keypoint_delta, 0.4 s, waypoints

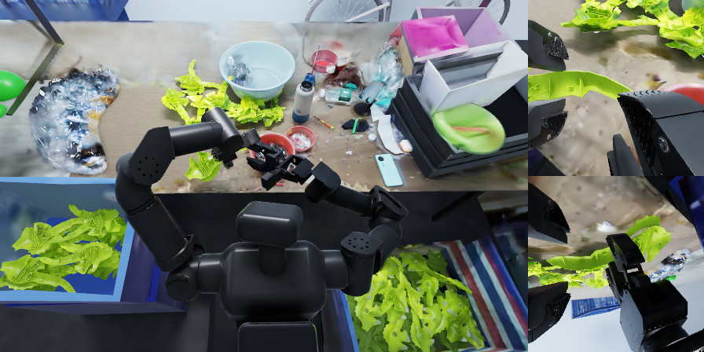R -51 912 622, -79 33 52, -12 -91 39, 51. L -151 942 622, -20 87 44, 50 48 -72, 36. Camera 1073, 2 87 49, 100 -2 0

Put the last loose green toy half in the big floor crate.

R451519527504507502497498501 L500500500486487519513513481
